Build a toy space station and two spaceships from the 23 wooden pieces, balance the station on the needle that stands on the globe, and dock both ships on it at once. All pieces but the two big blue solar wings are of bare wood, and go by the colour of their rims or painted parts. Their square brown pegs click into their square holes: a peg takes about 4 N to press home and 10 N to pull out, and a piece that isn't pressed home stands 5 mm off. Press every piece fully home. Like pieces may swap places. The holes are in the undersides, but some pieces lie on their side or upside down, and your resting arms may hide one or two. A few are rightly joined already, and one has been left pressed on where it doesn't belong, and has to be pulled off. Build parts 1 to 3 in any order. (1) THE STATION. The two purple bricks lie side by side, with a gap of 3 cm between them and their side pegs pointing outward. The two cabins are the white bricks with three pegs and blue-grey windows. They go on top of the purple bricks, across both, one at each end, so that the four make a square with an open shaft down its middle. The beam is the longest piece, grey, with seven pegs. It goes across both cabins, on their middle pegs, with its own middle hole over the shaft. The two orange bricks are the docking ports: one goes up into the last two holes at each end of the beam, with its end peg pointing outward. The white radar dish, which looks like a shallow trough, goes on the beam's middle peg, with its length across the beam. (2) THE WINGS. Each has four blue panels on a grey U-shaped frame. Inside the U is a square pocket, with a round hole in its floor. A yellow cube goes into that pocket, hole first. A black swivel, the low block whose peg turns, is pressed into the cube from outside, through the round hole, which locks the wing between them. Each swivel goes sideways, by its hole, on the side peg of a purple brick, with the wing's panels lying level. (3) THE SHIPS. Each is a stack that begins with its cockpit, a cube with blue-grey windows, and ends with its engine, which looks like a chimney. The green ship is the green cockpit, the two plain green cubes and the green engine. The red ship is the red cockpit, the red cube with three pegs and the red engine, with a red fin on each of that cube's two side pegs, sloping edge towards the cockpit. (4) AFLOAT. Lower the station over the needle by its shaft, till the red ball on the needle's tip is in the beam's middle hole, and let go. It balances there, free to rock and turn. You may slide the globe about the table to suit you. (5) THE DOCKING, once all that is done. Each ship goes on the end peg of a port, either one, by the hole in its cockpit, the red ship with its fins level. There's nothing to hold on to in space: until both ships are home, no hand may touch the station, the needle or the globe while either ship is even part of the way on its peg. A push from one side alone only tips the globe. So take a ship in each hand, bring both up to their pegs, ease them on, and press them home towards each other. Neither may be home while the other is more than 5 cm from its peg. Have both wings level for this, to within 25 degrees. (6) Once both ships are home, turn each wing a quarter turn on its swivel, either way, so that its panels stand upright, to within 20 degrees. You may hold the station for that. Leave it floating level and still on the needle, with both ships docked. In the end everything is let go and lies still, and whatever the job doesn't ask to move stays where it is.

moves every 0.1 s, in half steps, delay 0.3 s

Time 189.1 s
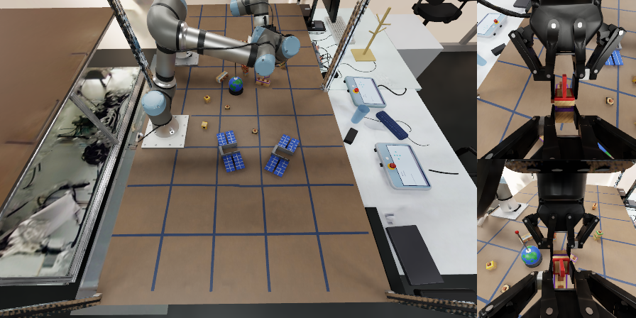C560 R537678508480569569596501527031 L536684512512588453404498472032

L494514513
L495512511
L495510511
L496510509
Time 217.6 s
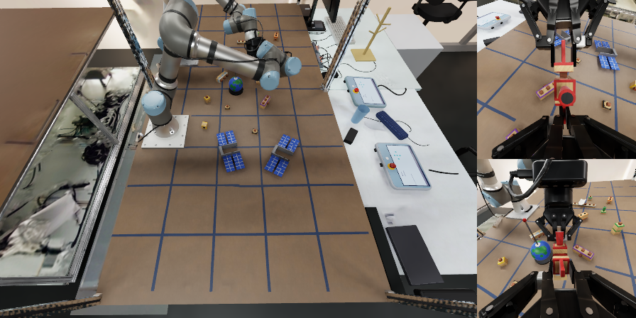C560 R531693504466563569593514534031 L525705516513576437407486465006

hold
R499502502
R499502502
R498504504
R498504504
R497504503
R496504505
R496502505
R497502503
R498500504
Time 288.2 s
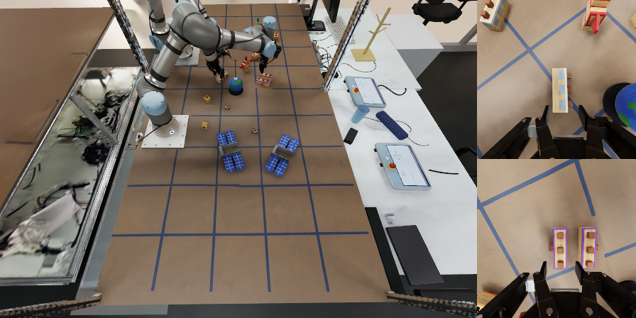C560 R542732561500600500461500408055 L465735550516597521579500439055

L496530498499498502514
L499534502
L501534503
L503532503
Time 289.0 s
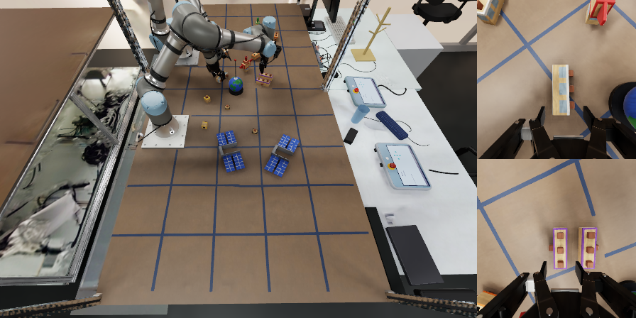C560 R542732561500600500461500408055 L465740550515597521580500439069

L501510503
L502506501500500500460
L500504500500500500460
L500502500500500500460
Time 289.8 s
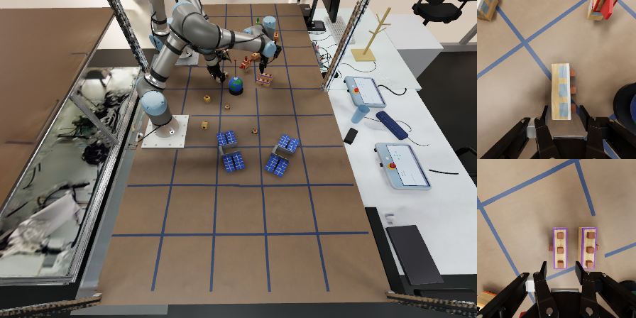C560 R542732561500600500461500408055 L465743550515597521580500439051

L500500500500500500460
hold
hold
hold
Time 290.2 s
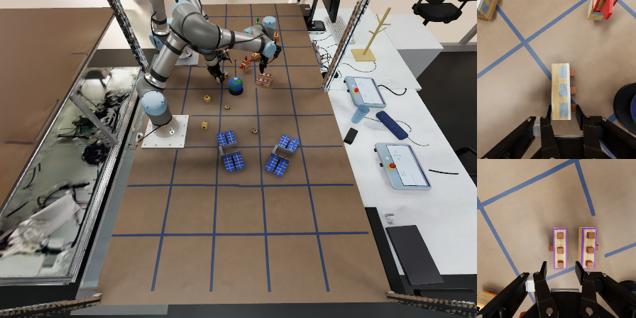C560 R542732561500600500461500408055 L465743550515597521580500439044

hold
L500460500
L500420500
L500422500
L503434499
L503458499
L503476499
L503488499
L501492498
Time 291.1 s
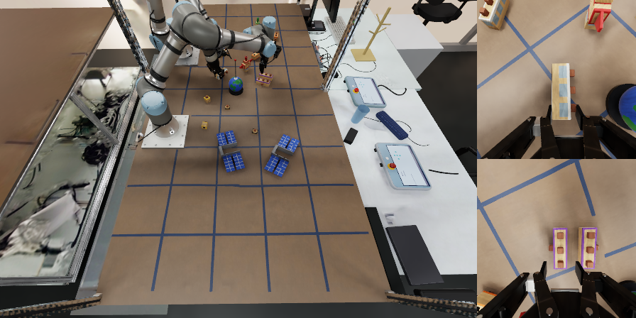C560 R542732561500600500461500408055 L465736551515597521580501439044

L501496498
hold
hold
hold
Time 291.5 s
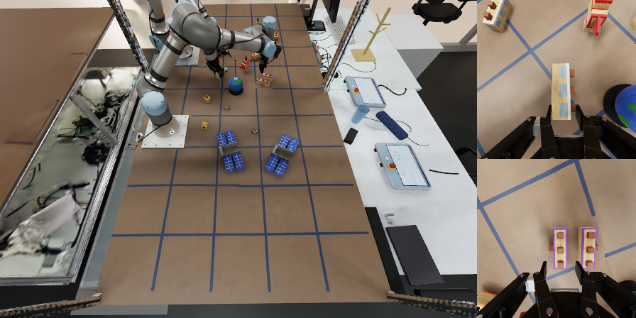C560 R542732561500600500461500408055 L465734551515597521580500439044

hold
R512484464500508500500
R533446370500530500500
R548398244500558500500
R542406263500554500500
R529428312500542500500
R512410252500558500500
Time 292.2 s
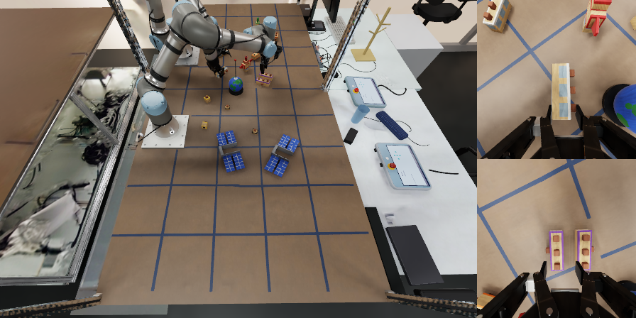C560 R543730555500600500457500410055 L465733550516597520580500440044

R503432307500544500500
R483408229500564500500
R480430286500552500500
R461424258500560500500
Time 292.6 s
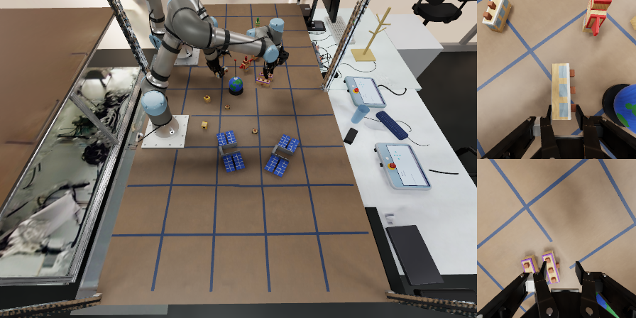C560 R548718527500600500438500421055 L465734550516597521580500440044

R455438293500554500500
R462454346500540500500
R471472400500526500500
R482486446500514500500
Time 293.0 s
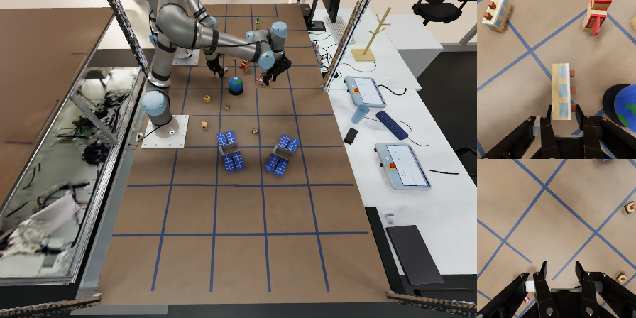C560 R546709499500600500422500438055 L465734550515597521580500440044

R490494474499506502500
R495498487
R498500495
hold
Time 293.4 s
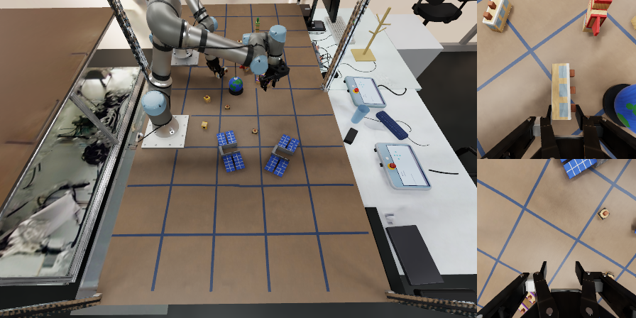C560 R543704484500600500414500449055 L465734550515597521580500440044

hold
hold
hold
hold
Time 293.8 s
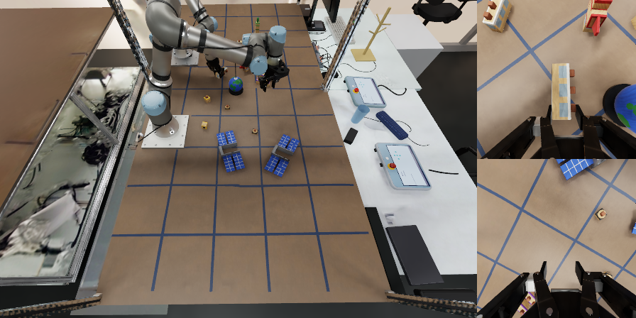C560 R542704483499600499414499450055 L465734550515597521580500440044

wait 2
L504496500497502501490
L519492497494504504490
L537482494487510505490
L560472491477518507490
L587456490468524508490
L611442491461532505490
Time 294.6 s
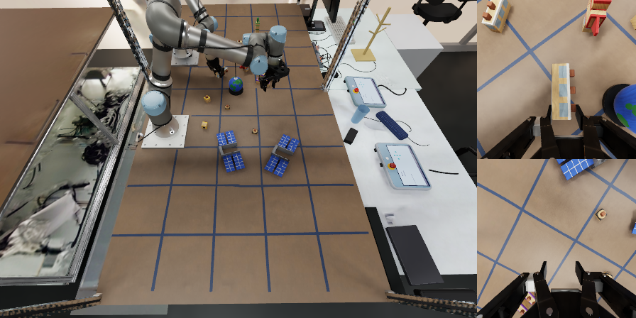C560 R542704483499600499414499450055 L466733550515597520579500439044

L629426495456536501490
L643412503453540493490
L648402512454542486490
L645398522456542481490
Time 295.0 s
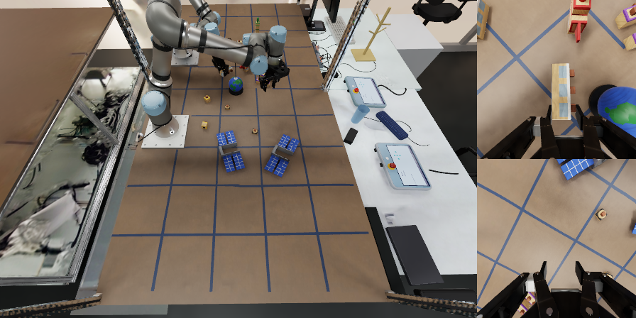C560 R542704483499600499414499449055 L475729549513599507573495432044

L634400528462538477490
L614410528469532476490
L585430524478524480490
L558452517487516485490
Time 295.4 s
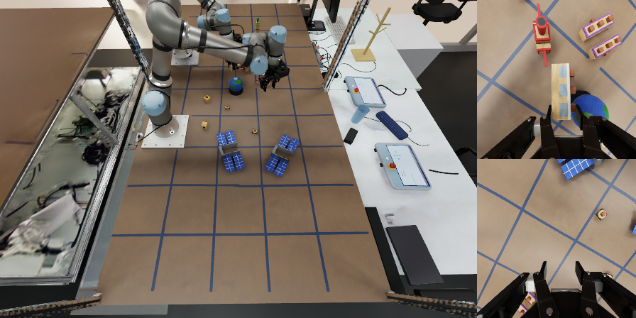C560 R542704483499600499414499449055 L491718550516598486561479423044

L535470511493510491490
L519484506496506494490
L510490502
L506494501
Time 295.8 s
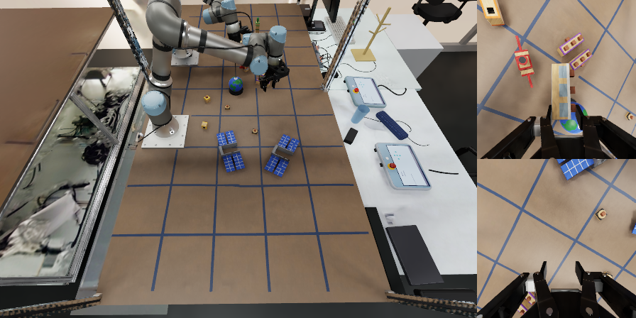C560 R542704483499600499414499449055 L503710553521594474550466420044

L503496499
hold
hold
L508498482494504499490
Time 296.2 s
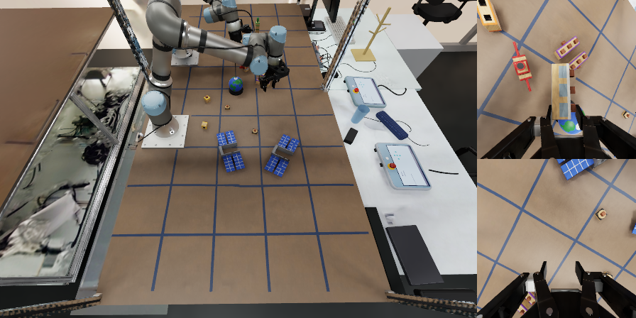C560 R542704483499600499414499449055 L504708554522593472547465419044

L524494434481518498490
L544488373464538497490
L561480315447556492490
L566472282435568489490
L562466283432568486490
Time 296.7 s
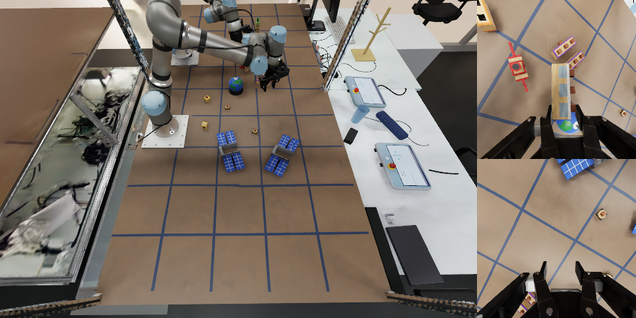C560 R542704483499600499414499450055 L506707551522592468545461419044

L545470321443556486490
L529478378458538491490
L514488428475524493490
L506496461486512496490
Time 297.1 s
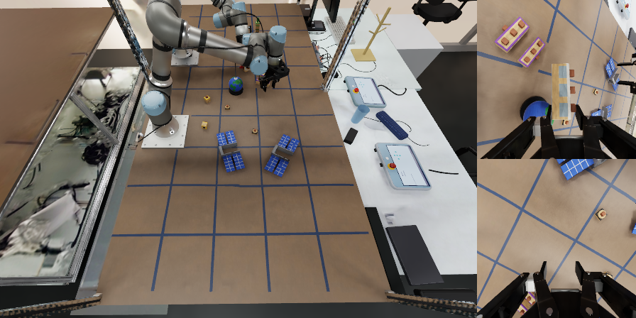C560 R542704483499600499414499450055 L514704527514580442523441423044

L502500481494506499490
L500502491
L498504495
L499504497
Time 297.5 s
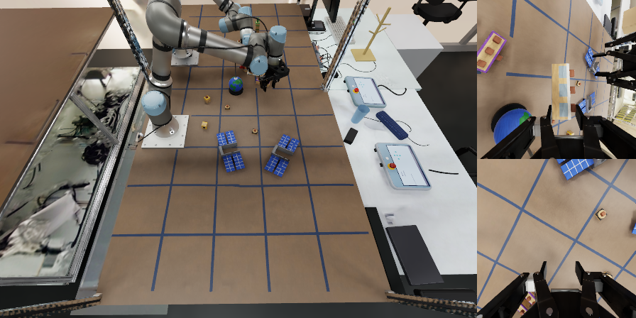C560 R542704483499600499414499450055 L516702516509571430511430430044

L498504499
hold
hold
hold
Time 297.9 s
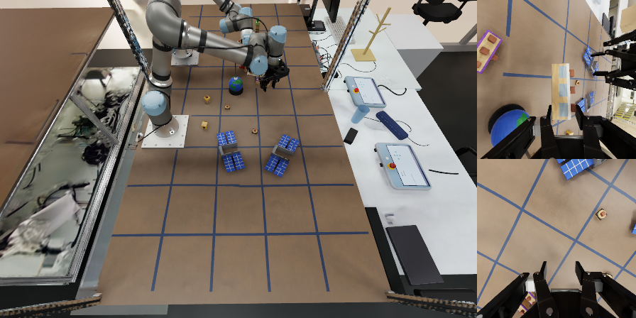C560 R542704483499600499414499450055 L516702515509571430510429430044

hold
R500462500
R500424500
R500386500
R500362500
R500350500
R500344500
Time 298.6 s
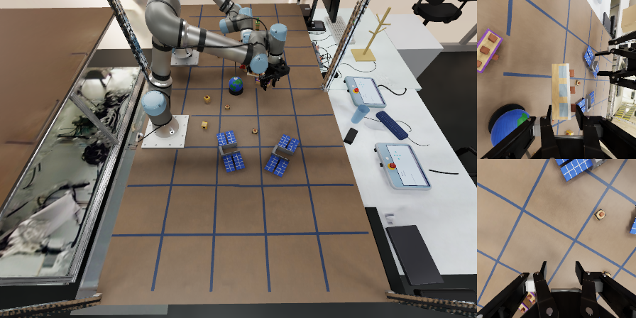C560 R542701483499600499414499450055 L516702515508571430510429430044

R498342499
R498340499
R497340501
R497340501
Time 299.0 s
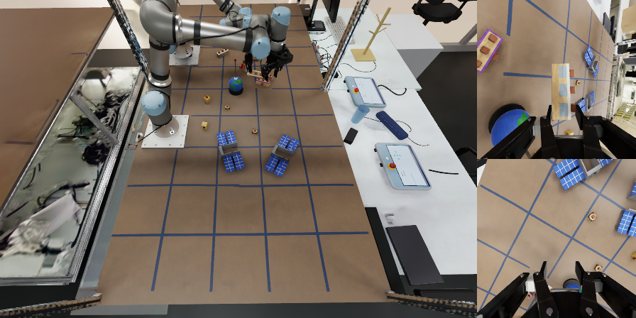C560 R542683483499600499414499450055 L516702515508571430510429430044

R497340501
R497340501
R499380502
R499422502
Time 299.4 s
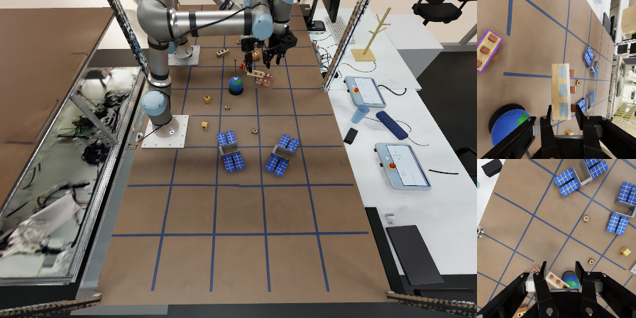C560 R542664483499600499414499450055 L516702515508571430510429430044

R500458500
R500482500
R502494501
hold
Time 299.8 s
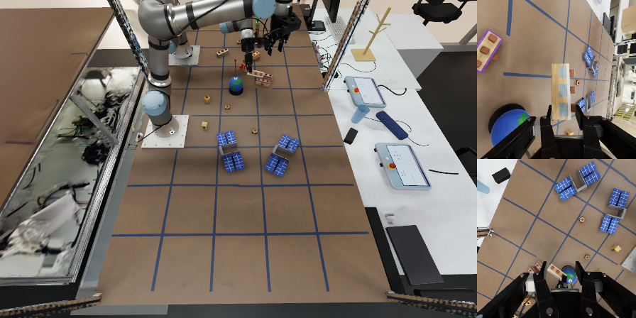C560 R542648483500600499414499450055 L516702515508571430510429430044

hold
hold
hold
R499504502502502501500
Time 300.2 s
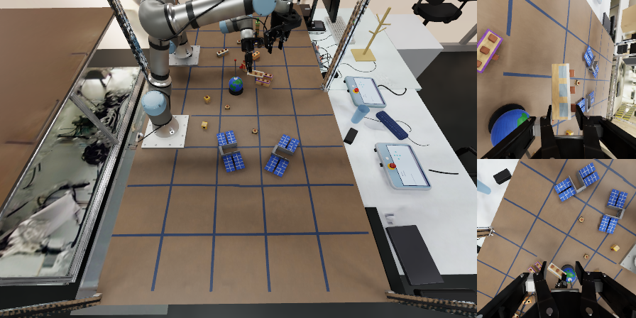C560 R542646483500600499414499450055 L516702515508571430510429430044

R498508504503506499500
R498514506506514501500
R498524510508522501500
R496532514509532504500
R495540517513542506500
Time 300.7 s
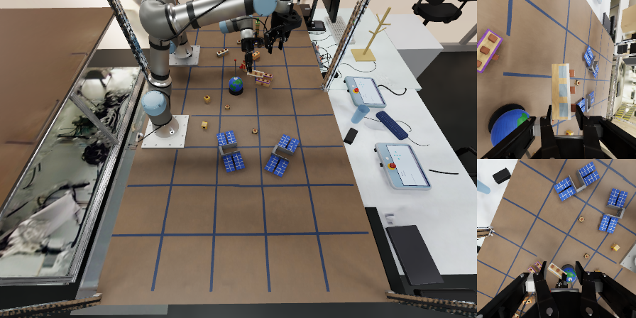C560 R542647483499600500413499450055 L516702515508571430510429430044

R495550522517550507500
R493558525518560510500
R492564529520566513500
R487570534521574516500
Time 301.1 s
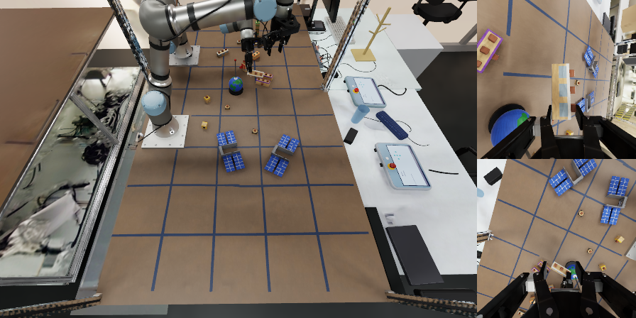C560 R542651485498600504408499461055 L516702515508571430510429430044

R487574536522580519500
R483578539524584521500
R481580540524588526500
R478580541524590530500
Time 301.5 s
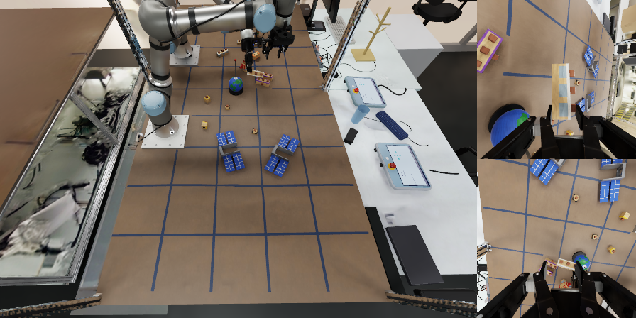C560 R541659488494599513401496487055 L516702515508571430510429430044

R475580542525594533500
R473580543523594536500
R473578543524596539500
R471574542523594543500
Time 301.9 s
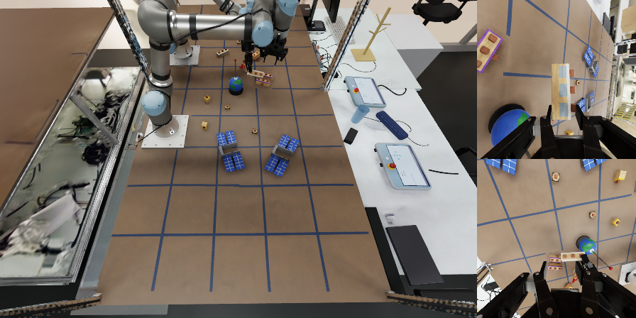C560 R539669493491596525404485522055 L516702515508571430510429430044

R469570541524592545500
R467566540523590547500
R465560539522588549500
R466556538522584549500
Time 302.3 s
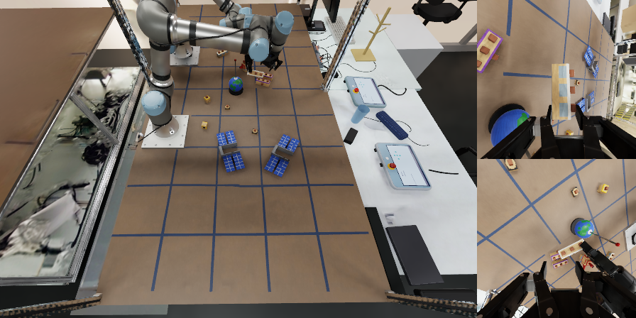C560 R536679499489591539423467555055 L516702515508571430510429430044

R468550534520578548500
R469544532519574547500
R470540528519568547500
R471534527516560544500
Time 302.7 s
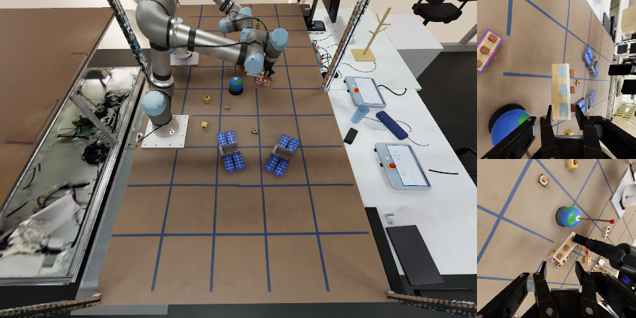C560 R532687504488585552456448574055 L516702515508571430510429430044

R473528523516554539500
R476524520513546534500
R480518515511538529500
R484514513509530524500
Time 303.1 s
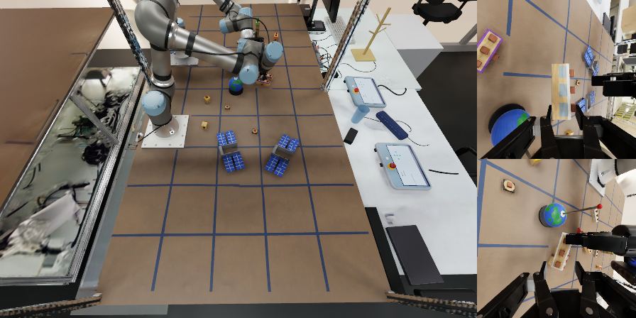C560 R529693507488578562490437577055 L516702515508571430510429430044

R488508508507522518500
R491504505504514511500
R495500502502508505500
hold
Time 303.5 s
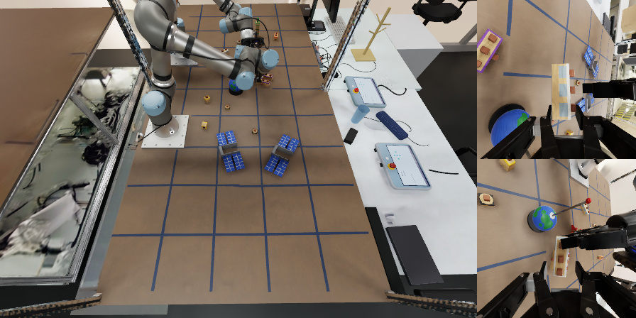C560 R526696510489573568512433574055 L516702515508571430510429430044

hold
hold
hold
hold
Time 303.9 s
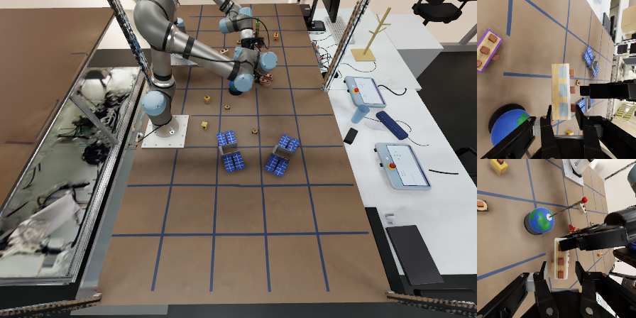C560 R525697510489572569518433572055 L516702515508571430510429430044

hold
hold
hold
hold
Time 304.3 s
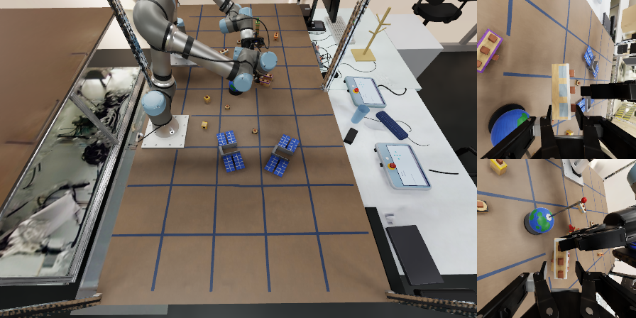C560 R525696510490572569518433572055 L516702515508571430510429430044

hold
R502506505501500503500
R502512512503502503500
R501512513
R500516520
R498520521505502504500
R498520521
R498520519
R496520518
R497518516
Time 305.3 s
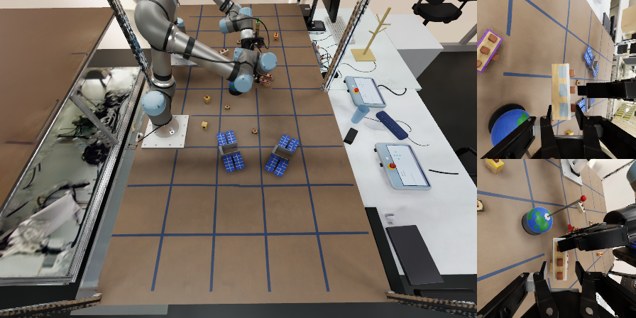C560 R525697512490571570519432571055 L516702515508571430510429430044

R497516516
R496516514
R496516514
R497514512
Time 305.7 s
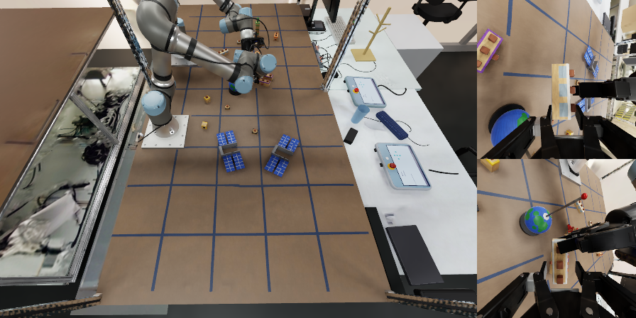C560 R525699514489570571520432570055 L516702515508571430510429430044

R498514510
R498512510
R498512510
R499510508
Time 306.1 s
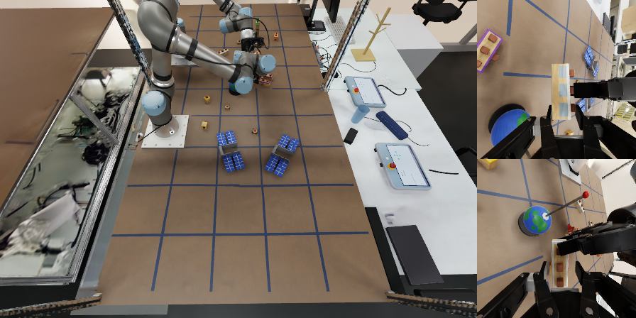C560 R525701515489570571520432570055 L516702515508571430510429430044

R499510508
R499510508
R498510506
R498510506
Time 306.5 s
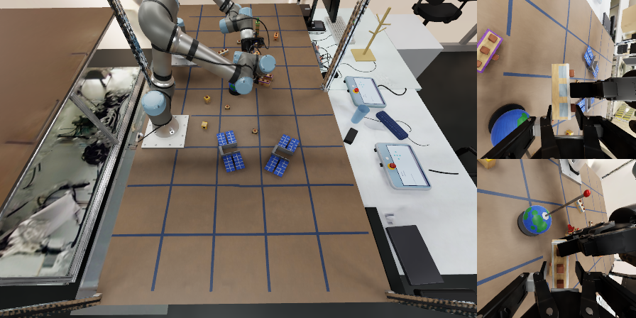C560 R525702516489570571520432570055 L516702515508571430510429430044

R498510506
R497508507
R497508507
R499510508
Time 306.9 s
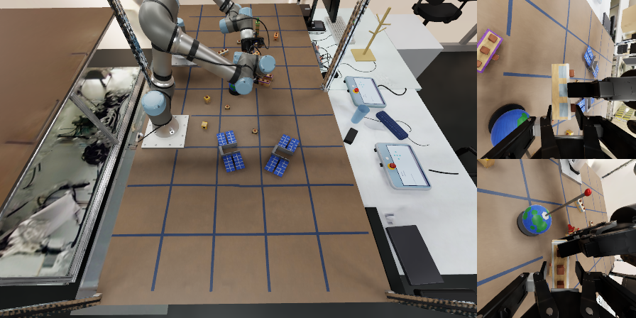C560 R525702517489570571520432570055 L516702515508571430510429430044

R499510508
R499510508
R498508506
R498506506
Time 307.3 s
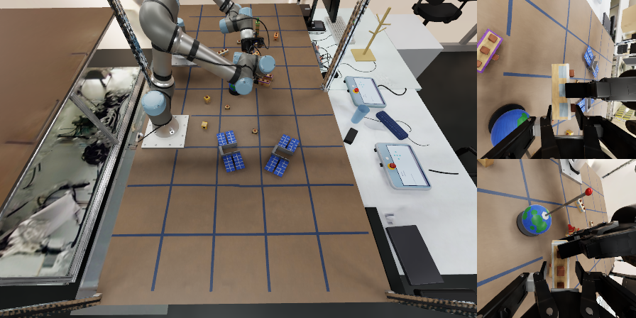C560 R525703517489570571520432570055 L516702515508571430510429430044

R498506504
R498504504
R499504502
hold
